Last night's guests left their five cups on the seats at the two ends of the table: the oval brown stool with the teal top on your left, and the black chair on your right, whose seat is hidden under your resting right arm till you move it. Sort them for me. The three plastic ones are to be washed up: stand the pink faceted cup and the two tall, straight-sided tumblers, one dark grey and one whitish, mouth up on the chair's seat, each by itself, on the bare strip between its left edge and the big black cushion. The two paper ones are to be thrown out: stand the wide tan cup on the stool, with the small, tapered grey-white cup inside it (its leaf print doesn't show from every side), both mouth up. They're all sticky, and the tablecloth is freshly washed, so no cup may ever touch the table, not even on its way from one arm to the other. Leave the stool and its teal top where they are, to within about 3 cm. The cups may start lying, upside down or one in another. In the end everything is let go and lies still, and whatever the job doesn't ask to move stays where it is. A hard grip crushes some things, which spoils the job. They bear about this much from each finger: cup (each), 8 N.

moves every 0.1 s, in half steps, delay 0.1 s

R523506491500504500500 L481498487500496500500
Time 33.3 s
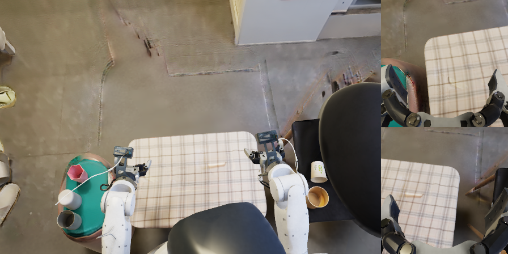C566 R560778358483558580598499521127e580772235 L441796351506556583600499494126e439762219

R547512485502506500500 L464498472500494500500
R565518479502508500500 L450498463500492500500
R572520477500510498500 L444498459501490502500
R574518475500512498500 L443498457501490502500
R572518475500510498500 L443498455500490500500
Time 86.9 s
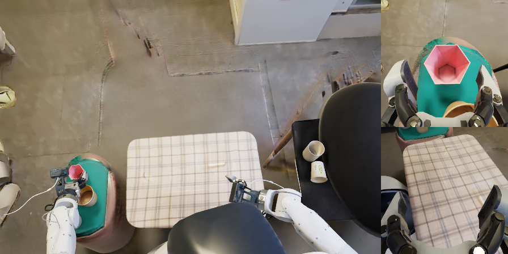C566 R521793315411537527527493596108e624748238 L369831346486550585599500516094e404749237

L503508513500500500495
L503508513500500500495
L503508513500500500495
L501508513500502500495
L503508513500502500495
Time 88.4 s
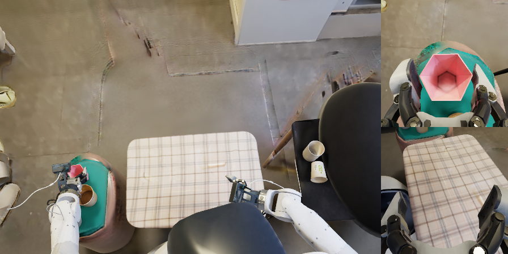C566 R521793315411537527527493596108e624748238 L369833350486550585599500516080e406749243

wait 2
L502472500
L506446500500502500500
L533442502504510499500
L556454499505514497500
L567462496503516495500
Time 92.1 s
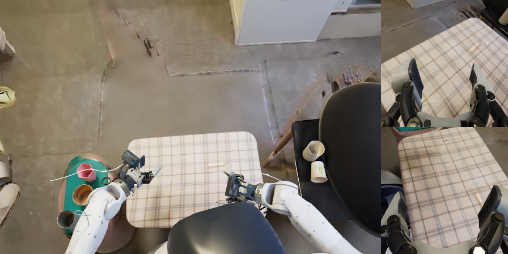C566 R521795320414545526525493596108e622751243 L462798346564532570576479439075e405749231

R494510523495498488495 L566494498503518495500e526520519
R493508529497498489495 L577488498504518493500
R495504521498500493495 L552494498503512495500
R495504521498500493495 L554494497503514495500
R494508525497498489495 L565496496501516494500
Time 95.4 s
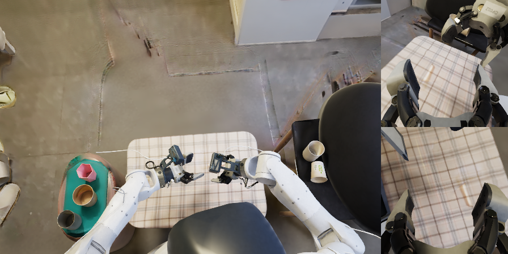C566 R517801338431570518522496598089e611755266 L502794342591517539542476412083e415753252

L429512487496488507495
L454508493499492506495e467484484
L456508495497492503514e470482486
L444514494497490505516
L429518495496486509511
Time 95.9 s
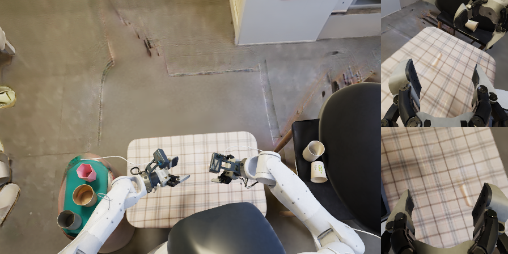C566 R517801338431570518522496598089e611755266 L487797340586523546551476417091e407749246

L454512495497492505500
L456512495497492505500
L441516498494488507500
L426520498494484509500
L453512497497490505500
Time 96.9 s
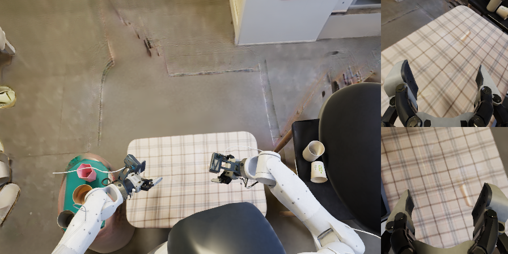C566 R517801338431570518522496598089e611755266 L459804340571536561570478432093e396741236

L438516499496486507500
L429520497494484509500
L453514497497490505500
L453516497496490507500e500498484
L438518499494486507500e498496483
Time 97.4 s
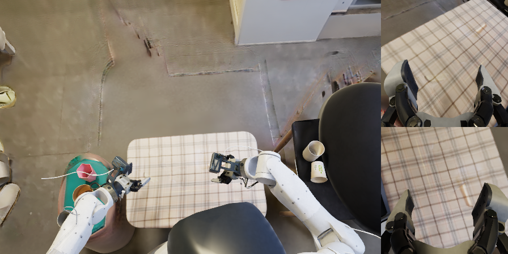C566 R517801338431570518522496598089e611755266 L445807339561542567578480441093e394738233

L426520500494484509500
L449516498496490507500
L451514496497490505500
L439518497496486507500
L424522498496484509500
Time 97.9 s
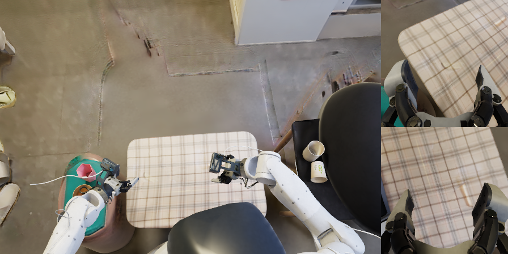C566 R517801338431570518522496598089e611755266 L430811340550548572586484451093e393737230

L451514498497490505500
L451514498497490505500
L439516497496486507500
L425522496493484511500
L451516496494490507500
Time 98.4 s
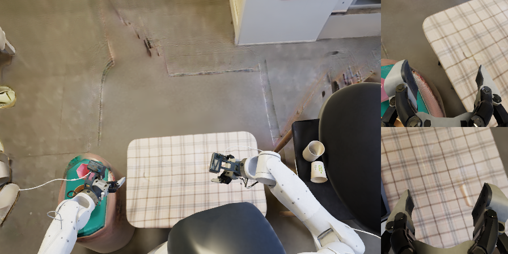C566 R517801338431570518522496598089e611755266 L415815339539554575592488462093e391735229

L451514498497490505500
L436518499496486507500
L424520498494482509500
L451512498497490505500e505506495
L451512498497490505500e507508496
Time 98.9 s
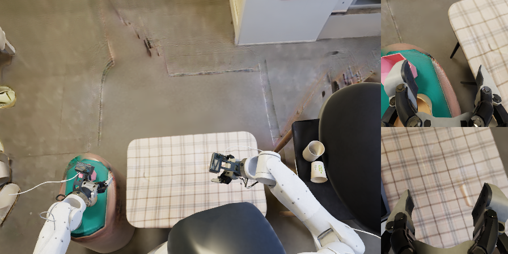C566 R517801338431570518522496598089e611755266 L401818340527558577596493472093e391735229

L441518496495486505500
L433520496496486507500
L453514499497490505500
L463510501497490505500
L465508501499492506500
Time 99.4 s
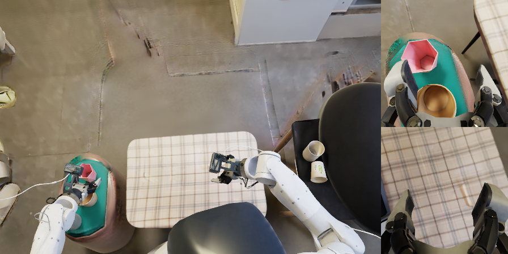C566 R517801338431570518522496598089e611755266 L389822339516562577598497482093e392736229

L467508500499492504500
L471506501498494501500
L477506501498494501500
L484504500
L488506499500496502500
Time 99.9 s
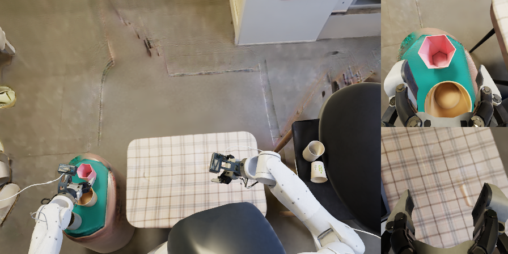C566 R517801338431570518522496598089e611755266 L382824339511563577599499487093e392736231

L485504501
L487504501500498502500
L488504499498498501500
L494504499
hold
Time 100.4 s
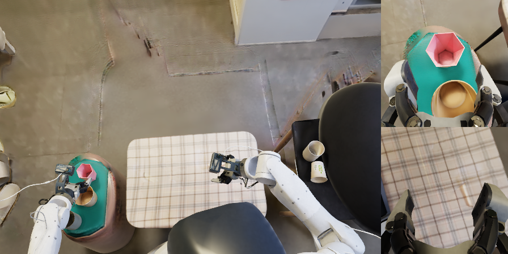C566 R517801338431570518522496598089e611755266 L378824339507564576599501490093e392736231

hold
L504502499
L504502499
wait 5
L502514515
L505528530
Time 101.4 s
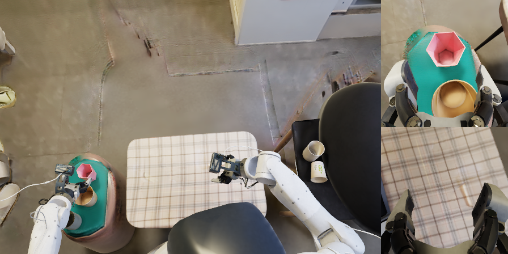C566 R517801338431570518522496598089e611755266 L378826340508565576599501489093e393737233

L504520526
L501516523
L499518522
L504520524
L501516521
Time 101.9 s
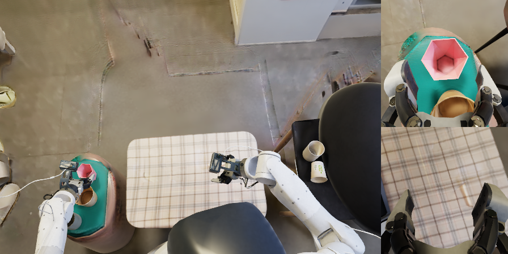C566 R517801338431570518522496598089e611755266 L380832346508565576599500489093e397742240

L501510515
L500506510502498500495
L500508510502500500495
L499510512500500500495
L499508514500500500495
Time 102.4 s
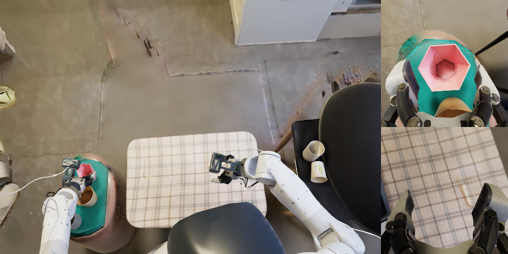C566 R517801338431570518522496598089e611755266 L380834348508564576599500490088e400744245

L501506515500500500495
L500504508500500500495
L499500504502500500495
L500500500500500500495
L500500500500500500495
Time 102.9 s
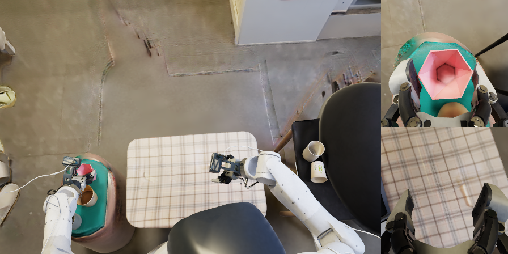C566 R517801338431570518522496598089e611755266 L380835350508564576599500490080e402744248

L500500500500500500495
L500500500500500500495
L500500500500500500495
L500500500500500500508
hold
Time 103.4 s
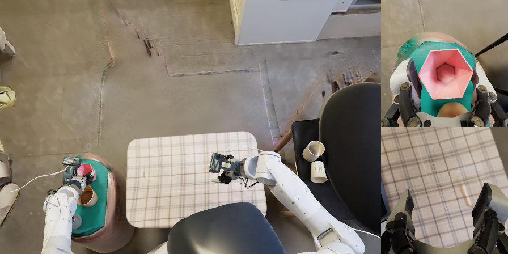C566 R517801338431570518522496598089e611755266 L380835350508564576599500490079e401744248

hold
hold
L500488500
L500476500
L496468501
L494466500
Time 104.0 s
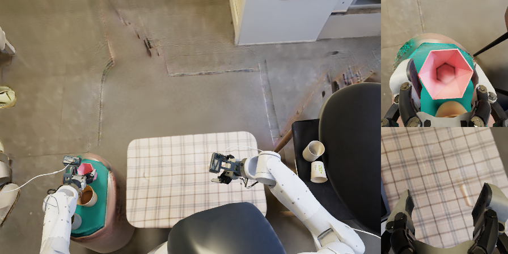C566 R517801338431570518522496598089e611755266 L381832350509564576599499489079e400743246

L496478501
L496492501
hold
L496500499
L496498499
L496498499
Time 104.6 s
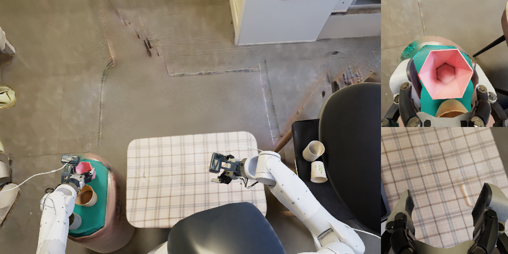C566 R517801338431570518522496598089e611755266 L381829350509564576599500489079e398742243

L496498501
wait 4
L502474500
L504450499
L533450498503508497500
L562464493503514495500
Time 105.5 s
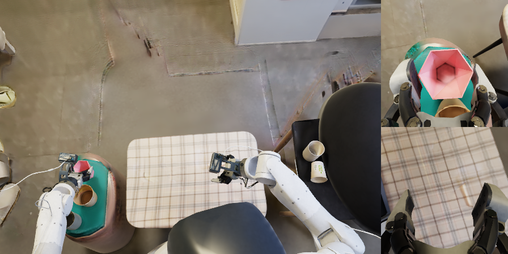C566 R517801338431570518522496598089e611755266 L382821350509563577599500488079e395739239

L573474487501516494500
L543484492501510496500
L545488495503510497500
L562488491503514495500
L577484490502518492500
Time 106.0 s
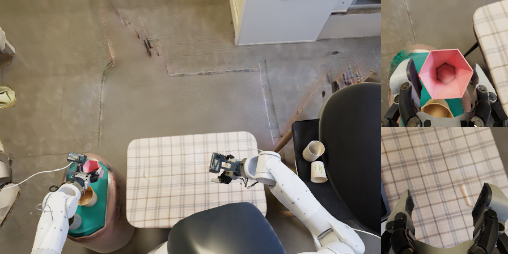C566 R517801338431570518522496598089e611755266 L396817348520561576597496478079e393737234

Re506492508 L549492492501512494500
Re506492508 L552492490501512494500
L567492488501516494500
L581490487502520492500
L554494491501512494500
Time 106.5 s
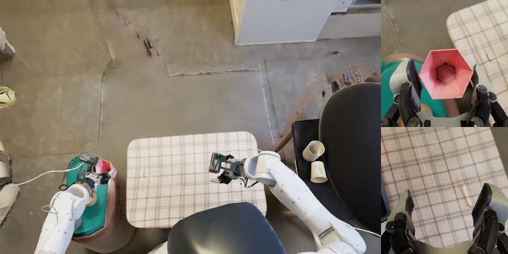C566 R517801338430570518521496598089e611755267 L411814346532559574594492466079e393737232

L554494491501512494500e508510492
L567492488503516495500
L581488489504518493500
L553492493501512494500
L556494491501512494500
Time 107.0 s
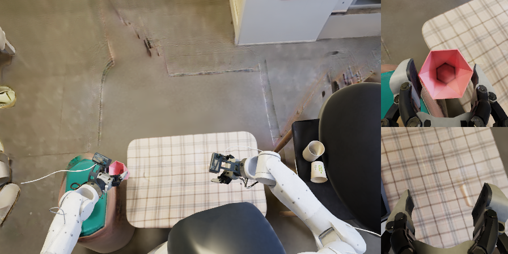C566 R517801338431570518522496598089e611755267 L425812344542556571589489456079e394738231

L567490488502516492500
L584488486502518490500
L553492493501512494500
L555490493501512494500
L568488492503516495500
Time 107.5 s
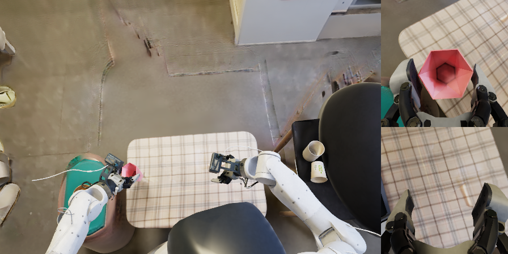C566 R517801338431570518522496598089e611754267 L437810342552553567584486447079e395740232

L583486488504520493500
L556490491501512494500
L553490493501512494500
L566490490502516492500
Re504492507 L581486487504518491500e523522508
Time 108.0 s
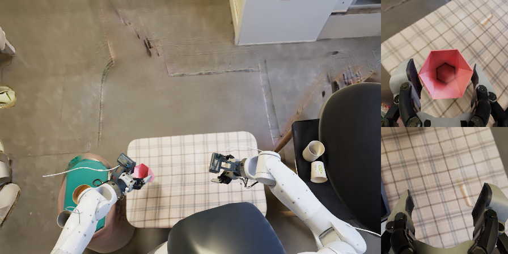C566 R517801338431570518522496598089e612754267 L453808340562549561576483437079e397742233

Re504492507 L553490493503512495500e518518502
L553488493501512494500
L564488491501516494500
L581484489502518490500
L554490491501512494500
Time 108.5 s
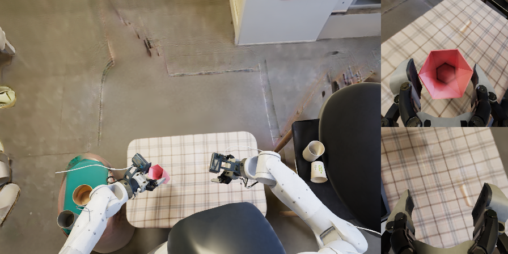C566 R517801338431570518522496598089e612754267 L468805338572544554566481428079e402746235

L552492490503512495500
L566488490503516495500
L581486487502518492500
L551490492501512494500
R503500495498498500500 L550492490501512494500
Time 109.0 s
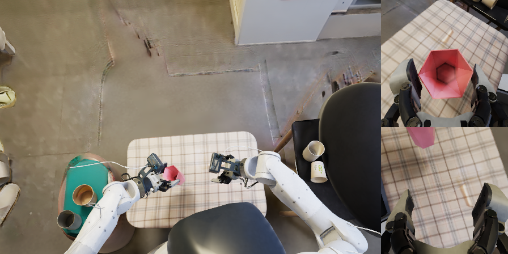C566 R517801338431570518522496598089e612753267 L483803336579539547558479421079e406750239

R507500489 L563490489503516495500
R510500486499498498500 L580484487504518491500
R505500489 L551490492501512494500
R506502485500496498500 L550492490501512496500
R512502478499494498500 L563490489501516494500
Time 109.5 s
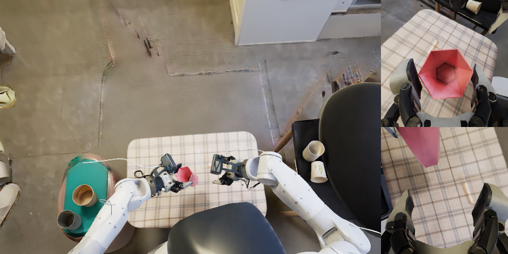C566 R519801335431571516520497598089e614752267 L495801335585535539548479415079e411752243

R513502474499494498500 L576488486502518492500
R509500482 L551492492501512494500
R506500483498498500500 L541492492501510496500
R508500483498498500500 L537494491503510497500
R510500484499496498500 L539492491503510497500
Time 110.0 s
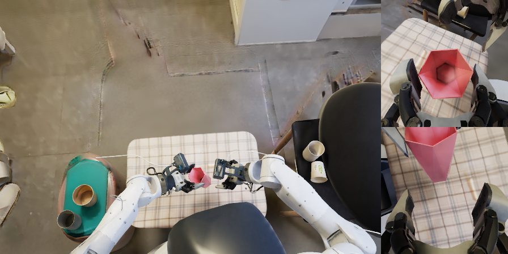C566 R522801331432572513517498599089e617751265 L508799333590531531538479410079e416754248

R508500485 L531494493501508496500e503496521
R505500489 L526494494501506496500e499494522
R502500490 L520500495500506500500
R502500492498498500500 L516498496
R504500493e509488504 L517496496500504498500
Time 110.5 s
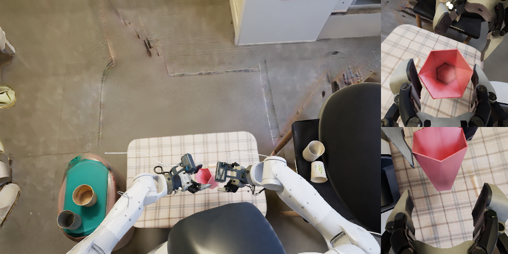C566 R523801328432572511515499599089e619749264 L513798332592529527534479408079e417754252

R506500493e510488502 L518496494
R504500493 L518496494500506498500
R500498494 L514498495e496494516
R499500496 L507498496e495492513
hold
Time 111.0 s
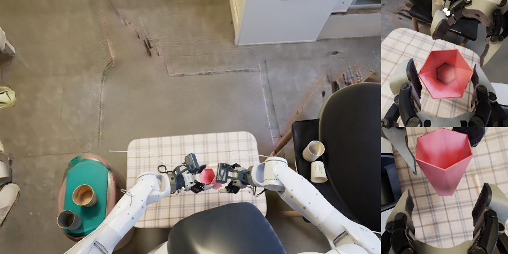C566 R524801327432573511515499599089e619748264 L517798331593528525531479407079e418754254

hold
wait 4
R487516503
R476530504500498500500
R480526499
R483522502
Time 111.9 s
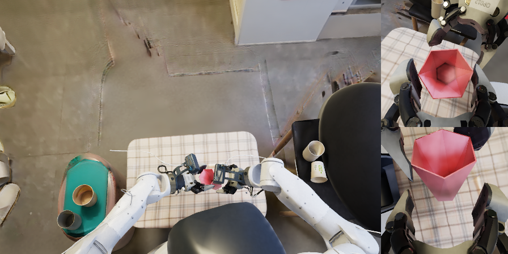C566 R521805327432573510514499599089e617751264 L517798331593528524531479407079e417753254

R484522506
R483520502
R487516503
R491510502
R491510502500500498495
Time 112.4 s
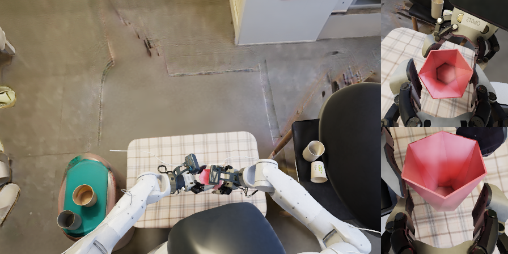C566 R517809328432573510514499599089e614753265 L517798331593528524531479407079e417753254

R491510504500500498495
R489510503500500500495
R491512504500500500495
R491510502500500500495
R496504501500500500495
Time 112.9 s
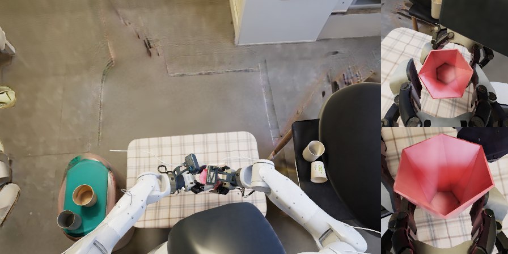C566 R515812328432573510514499599081e612755266 L517798331593528524531479407079e417753254

R500500502500500500495
R500500502500500500495
R500500502500500500495
R500500502500500500495
R500500502500500500495
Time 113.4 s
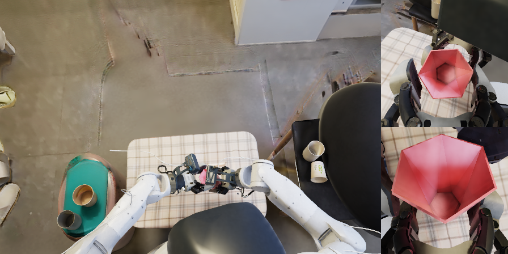C566 R515812328432573510514499599073e611755266 L517798331593528524531479407079e417753254

R500500500500500500495
hold
hold
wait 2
R500500500500500500495
R500502500500500500495
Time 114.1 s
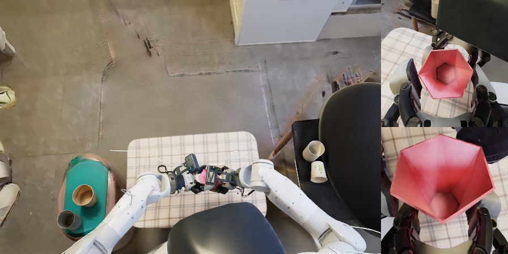C566 R515812328433573511514499599067e611755266 L517798331593528524531479407079e417753254

hold
hold
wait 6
R500500500498500500495 L500500500500500500520
R500500500498500500508 L500500500500500500520
L500500500500500500513
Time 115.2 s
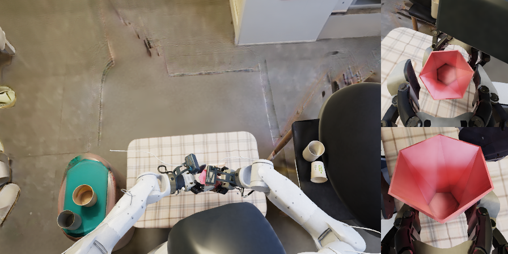C566 R515812328432573510514500599066e611755266 L517798331593528524531479407096e417753254

hold
hold
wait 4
R525502500504508501500 L484494496
R549504500505518503500 L467490492
R570510493505522503500 L452484486
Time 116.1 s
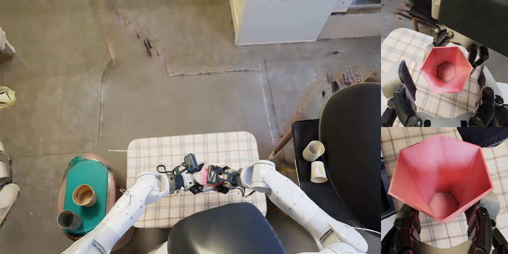C566 R519812329432572516521498598066e615753263 L514796331593528525531479407098e415752253

R572510491505524503500 L449480481
R570510491505524503500 L451480482
R570508491505524503500 L455474483
R572510491505524503500 L455466483e451464490
R572510491505522503500 L457464483e451460492
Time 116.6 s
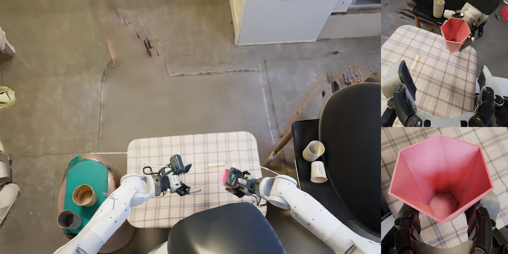C566 R537814329435567536543493590066e626744251 L501789327593527525531478408098e406748249

R571512489505522503500 L476482490
R573510489505524503500 L495494497
R571512489505524503500
R570514491505524503500e519466472
R571516489505524503500e516468475
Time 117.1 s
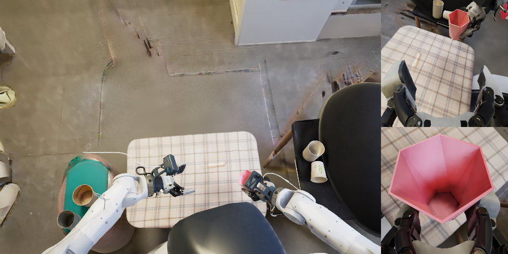C566 R554815329442561554562490578066e634733244 L498787326593528525531479407098e400743248

R575516490503524503500
R575520490503522503500 Le491488510
R574520494506522501500 Le491488510
R574522492506524501500
R574522492505524503500
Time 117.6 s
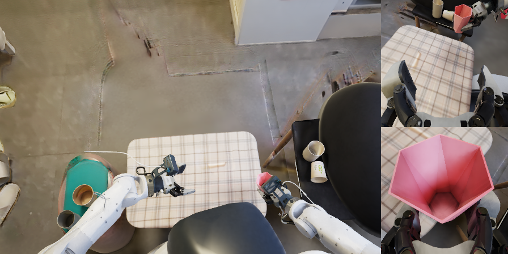C566 R573819329453555569578489561066e636727240 L498787326593528524531479407098e400742249

R574524492503524503500
R574524492503524503500
R572524493505524503500
R572528493505524503500e489522468
R572526493505524503500e486526466 Le492490508
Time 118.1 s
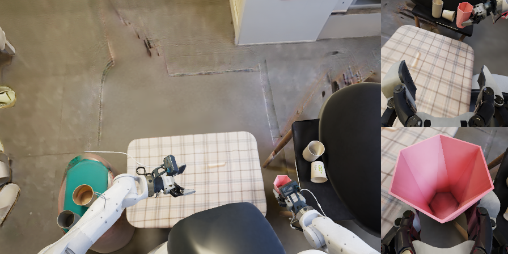C566 R591824329468550581590490542066e636728237 L498787326593528524531479407098e399742249

R547516495504516501500 Le491488510
R545518495504514501500
R558522498507520504500
R571528495505524505500
R546516499503516503500
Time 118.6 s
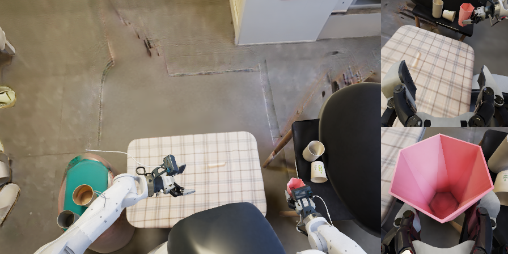C566 R605830328481545587596492525066e632734231 L498787326593528524531479407098e399741250

R547516501504516501500
R558520500507520504500
R571528497507524504500
R548518499503516503500
R545516501503516503500
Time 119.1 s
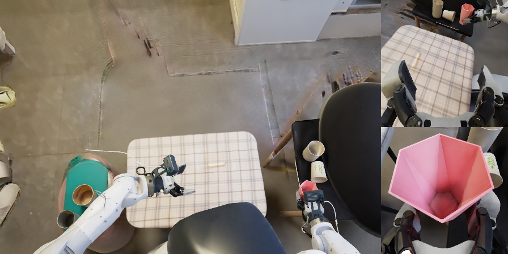C566 R618835328494541591599493509066e628741228 L498787326593528524531479407098e398740251

R559520502507520504500
R565526497507522504500 Le494492507
R548518499504516501500 Le494490509
R539512501504514501500
R537510501505512503500
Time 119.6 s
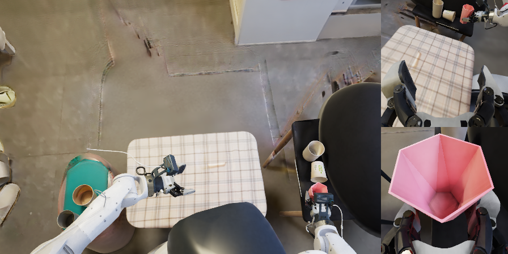C566 R631839328507537593600496494066e623747228 L498787326593528524531479407098e398740251

R533512500503512503500
R529510501502510500500
R520506501502506500500
R518504500502506500500
R516504500502506500500e486514499
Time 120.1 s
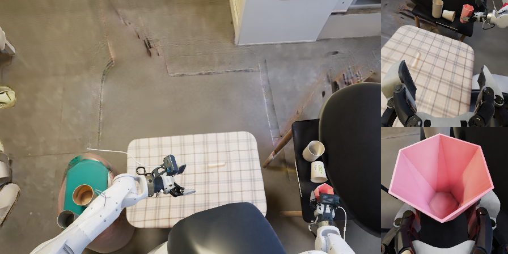C566 R638842328514536592599498486066e620751229 L498787326593528524531479407098e398740252

R514504501502504500500
R516504500502506500500
R516504502
R508502500502504500500
R504500501
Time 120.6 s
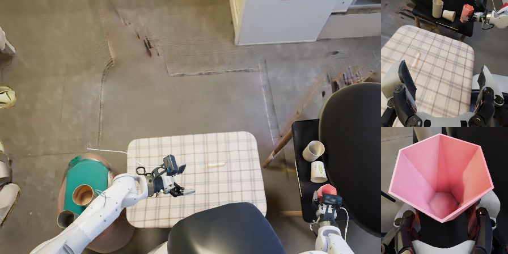C566 R641843328517535592598498482066e618753229 L498787326593528524531479407098e398739252

hold
hold
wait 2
R500514500
R500528498
R499528498
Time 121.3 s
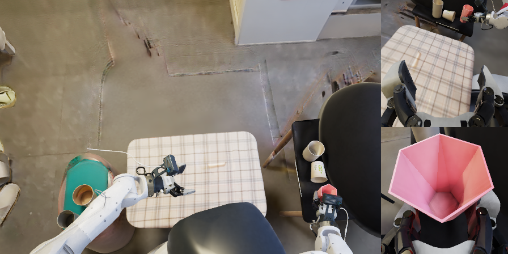C566 R641846328518534592598499481066e616755230 L498787326593528524531479407098e398739252

R498522500
R498520501
R498520500
R500516500
R500510500
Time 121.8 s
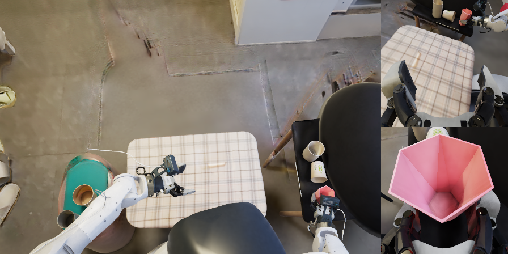C566 R641851328518534592598498481066e612759234 L498787326593528524531479407098e398739252

R498510501
R496514499
R496514499
R498508500
hold
